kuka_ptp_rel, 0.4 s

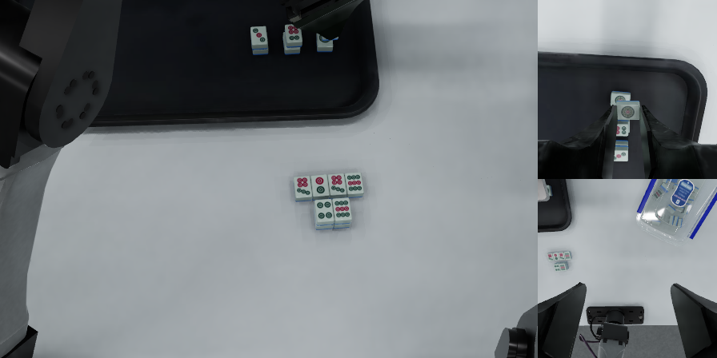R joints -11 85 111 -88 -5 -10, 271 -275 314, 49 0 -87, -1 -100 0, 87. L joints -32 124 99 -42 26 46, 384 -74 63, 7 -56 -83, -99 -10 -1, 22. Camera -114 -1 717, 43 -1 -90, 0 -100 1

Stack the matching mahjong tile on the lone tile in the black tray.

L: PTP_REL {A1 0.62, A2 2.87, A3 2.24, A4 0.13, A5 0.20, A6 0.68}
L: GRIP(11.6)
